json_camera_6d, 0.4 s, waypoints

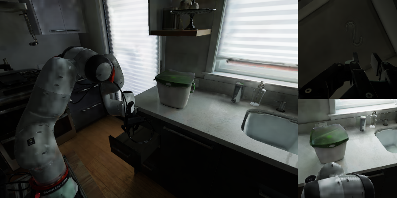R -131 261 1093, 3 90 44, -94 17 -29, 27. Camera 557, -2 -89 -45
{"arm": {"position": [-0.131, 0.261, 1.093], "rotation": [0.338, 0.410, -0.847, -0.941, 0.171, -0.292], "gripper": 0.027}}

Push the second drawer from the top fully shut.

{"arm": {"position": [-0.153, 0.274, 1.070], "rotation": [0.475, 0.288, -0.832, -0.876, 0.249, -0.414], "gripper": 0.019}}
